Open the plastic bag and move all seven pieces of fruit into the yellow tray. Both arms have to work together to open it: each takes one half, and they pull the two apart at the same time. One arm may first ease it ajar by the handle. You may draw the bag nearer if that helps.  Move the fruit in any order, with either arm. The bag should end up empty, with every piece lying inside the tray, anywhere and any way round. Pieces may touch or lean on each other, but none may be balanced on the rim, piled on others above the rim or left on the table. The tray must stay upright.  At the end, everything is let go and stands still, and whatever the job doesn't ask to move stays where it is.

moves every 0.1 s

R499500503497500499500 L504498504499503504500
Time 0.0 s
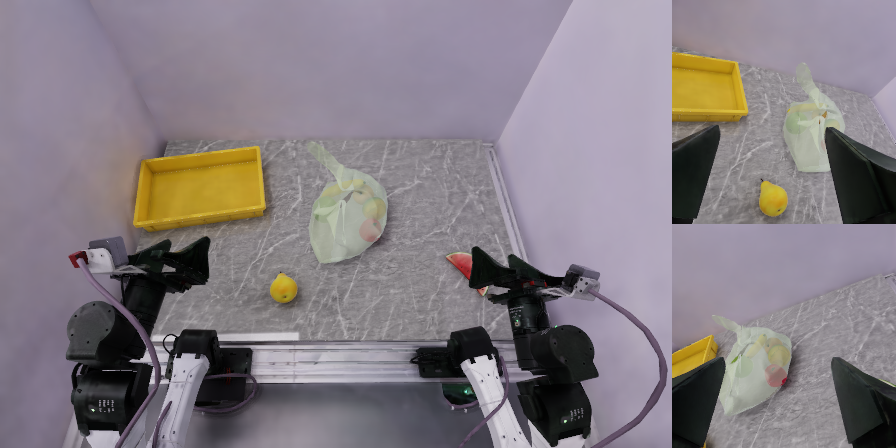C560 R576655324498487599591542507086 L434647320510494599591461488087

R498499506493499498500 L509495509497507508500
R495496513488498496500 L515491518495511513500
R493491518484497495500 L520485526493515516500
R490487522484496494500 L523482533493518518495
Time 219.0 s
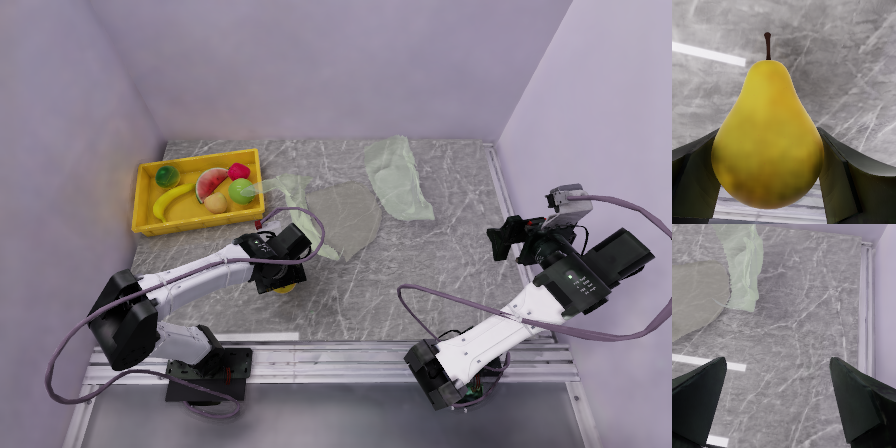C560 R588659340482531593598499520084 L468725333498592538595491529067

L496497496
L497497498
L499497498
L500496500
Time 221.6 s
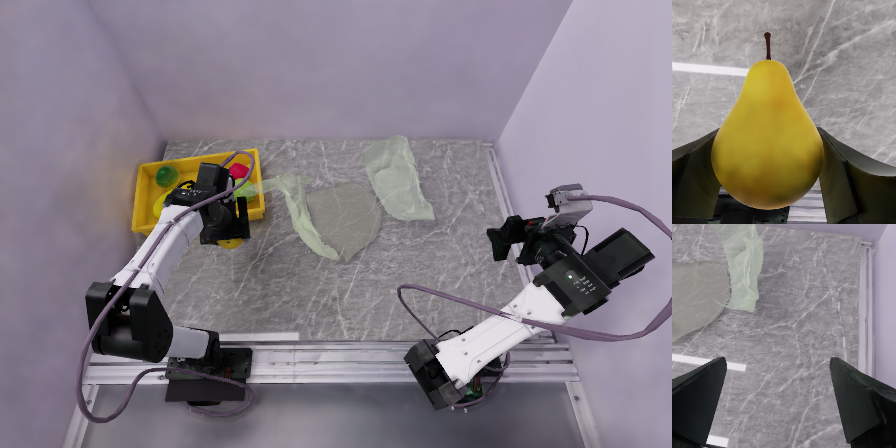C560 R588659340482531593598499520084 L433710357500592539599494514067

L469496528499511499500
L479499520499510499500
L479501520499509498500
L477502522499509498500
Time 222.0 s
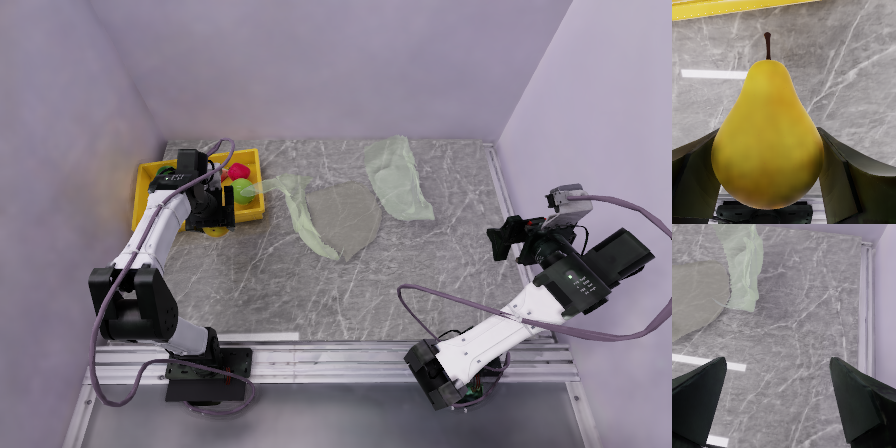C560 R588659340482531593598499520084 L424708364502592538600495508067

L470502528499508498500
L476503523499507498500
L477505522499507498500
L477505522499508497500
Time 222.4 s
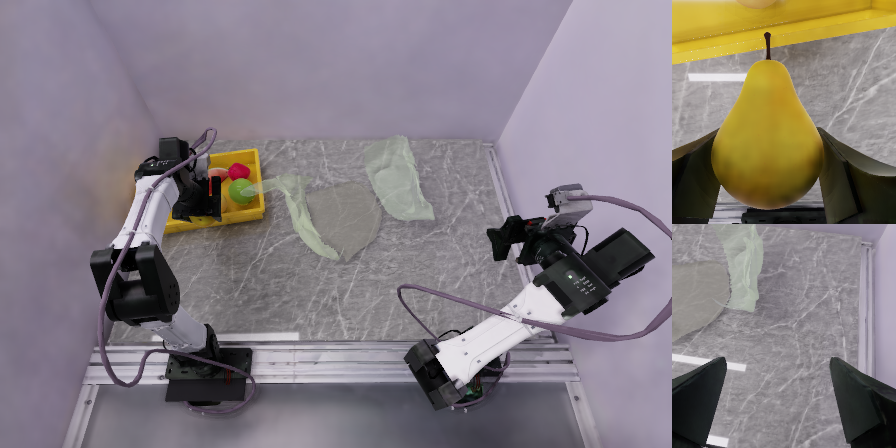C560 R588659340482531593598499520084 L415708371502593538600495505067

L471506527499507497500
L476507522499506497500
L477510521499506497500
L477509521499507497500
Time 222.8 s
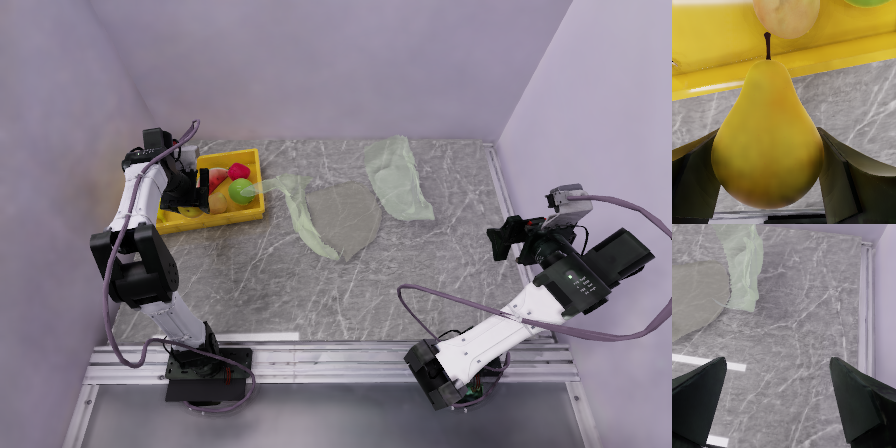C560 R588659340482531593598499520084 L406708378503593537600496502067

L474508525500507497500
L469511529500506497500
L470514527500506497500
L474514526500506497500
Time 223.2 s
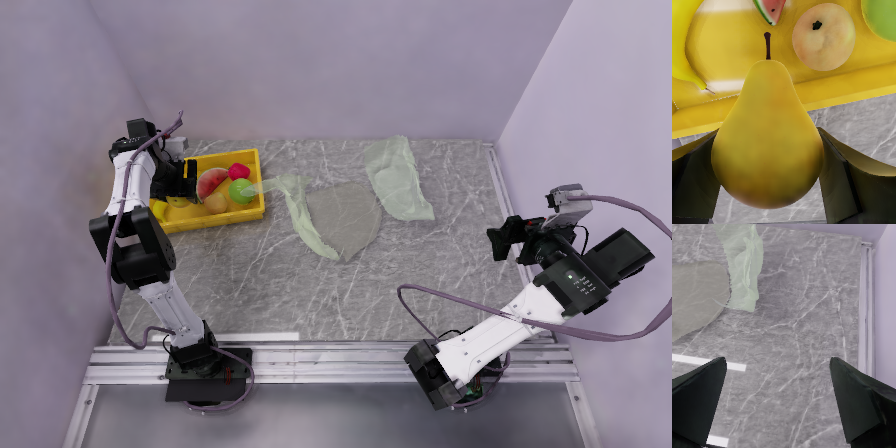C560 R588659340482531593598499520084 L395710387504593538600496499067

L476520525501506497500
L478525526502506497500
L477530527503505497500
L482526524503504498500
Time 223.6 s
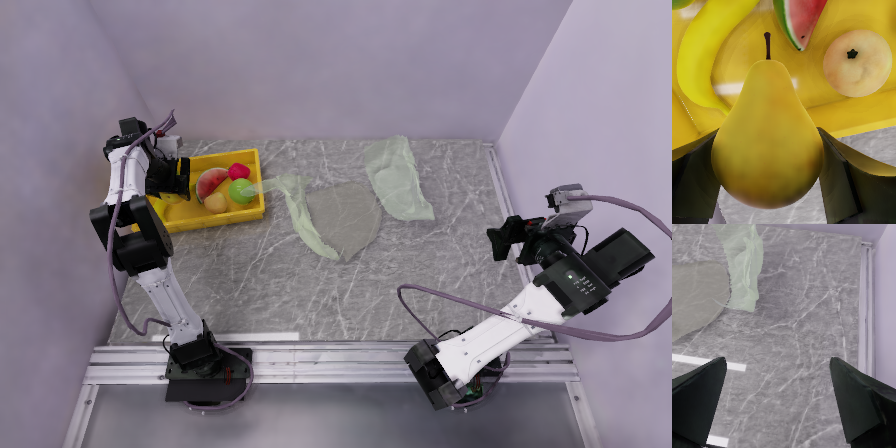C560 R588659340482531593598499520084 L387716393505593537600496496067

L488529520504503498500
L495529516505502498500
L499530514505501498500
L501534510503501497500
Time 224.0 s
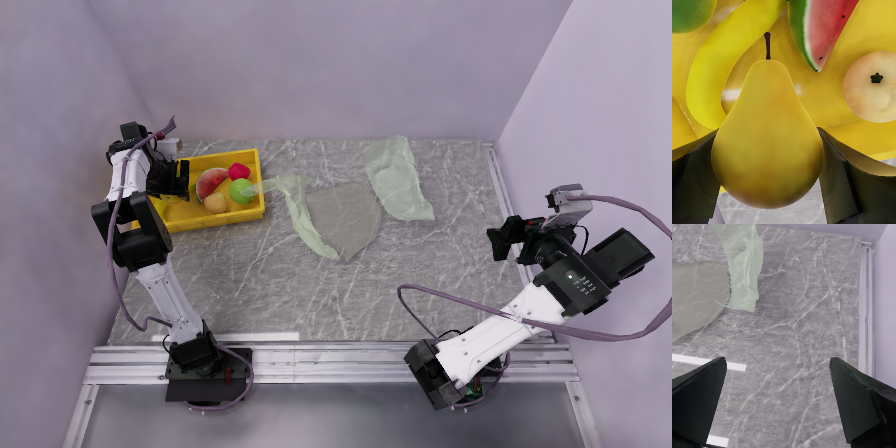C560 R588659340482531593598499520084 L385722396504592539600497495067

L501530507502501497500
L502527505501501497500
L504525502500501496500
L505525500499501496500
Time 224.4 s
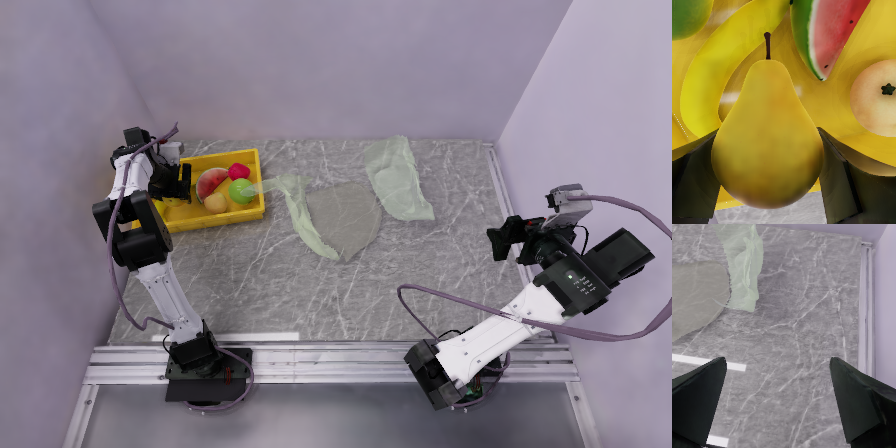C560 R588659340482531593598499520084 L384726397504592540600498495067

L505526498498501495500
L506526497498501495500
L506526497498501495500
L506526497498501495500
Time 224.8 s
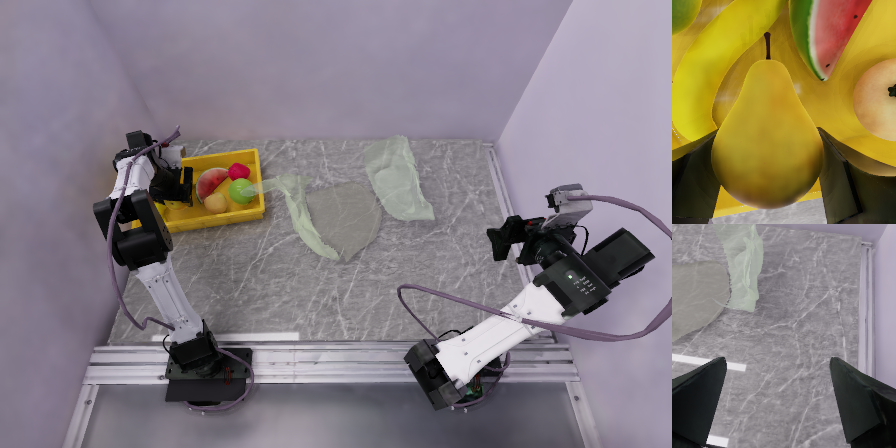C560 R588659340482531593598499520084 L385729396505592538600497495067

L506522498498501495500
L505520499499501496516
L505518499499501496516
L505516499499501496513
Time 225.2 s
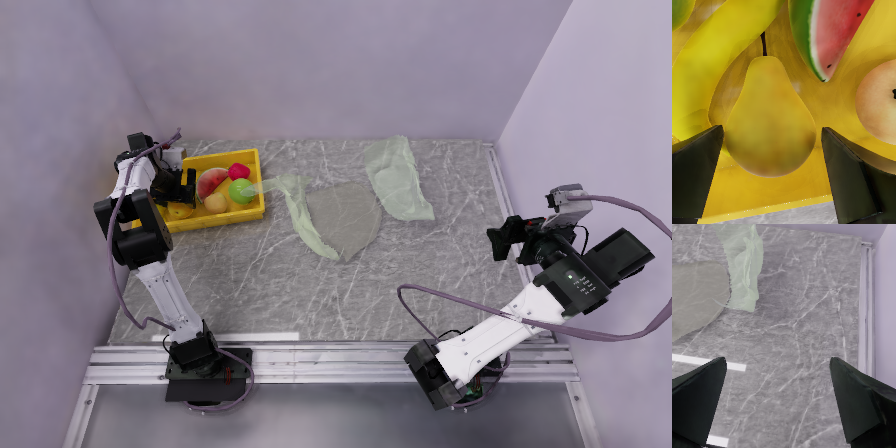C560 R588659340482531593598499520084 L385730396505593538600497495081

L505516499499501496500
L505516499499501496500
L505515499499501496500
L504511499499500497500
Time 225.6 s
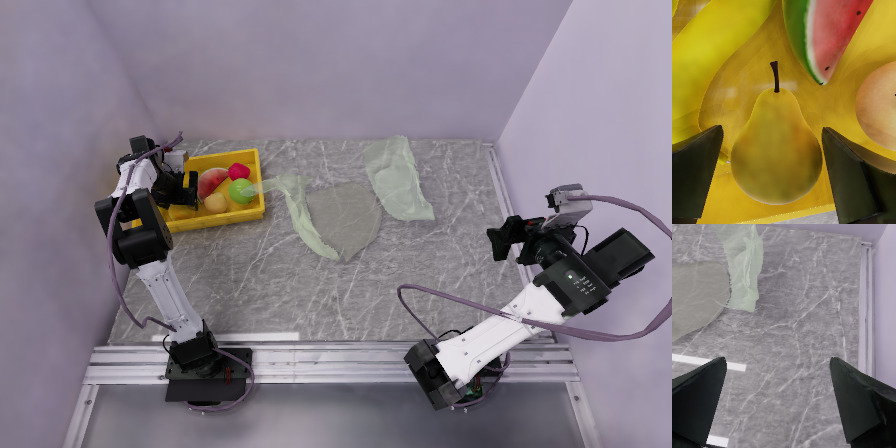C560 R588659340482531593598499520084 L386733396507593536600494495082

L502505500
hold
L499497501
L499497500
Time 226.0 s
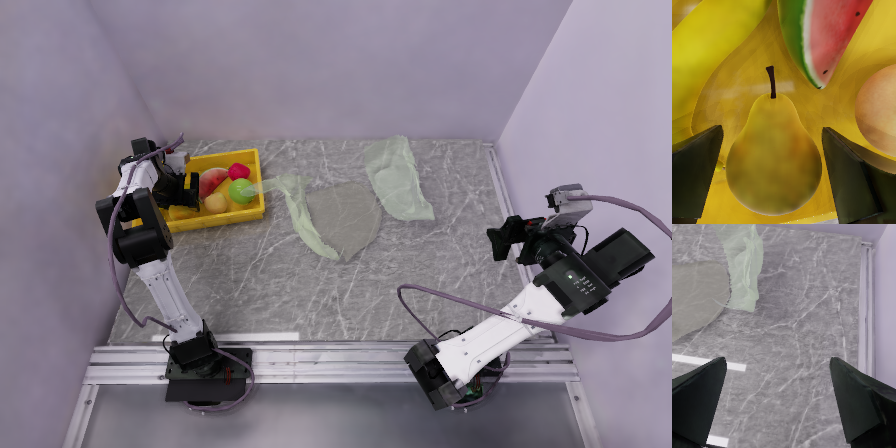C560 R588659340482531593598499520084 L386734396509593536600493494082

L499497500
L499497500
L499498499
L499497499
L499497499
L499498500
L499498500
L500498500
L500498500
L501490495499500499500
L503482491497500499500
L504468489496500498500
L503453491497500499500
L504437493
